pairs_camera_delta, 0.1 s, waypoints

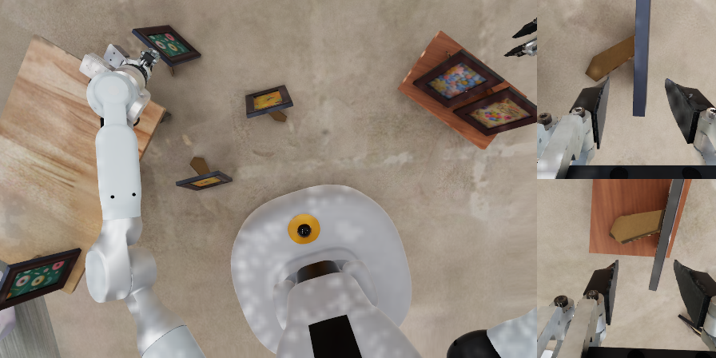R 564 -308 741, -11 -3 99, -42 91 -2, 45. L -320 -335 897, -1 -56 83, 62 -65 -44, 45. Camera 1162, -1 21 -98

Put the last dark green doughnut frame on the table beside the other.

R: position x=+0 y=+0 z=+0 rotation rx=+0.0 ry=-0.1 rz=+0.0 grip=+2 | L: position x=-1 y=-4 z=+0 rotation rx=+1.9 ry=-0.6 rz=-0.2 grip=+1
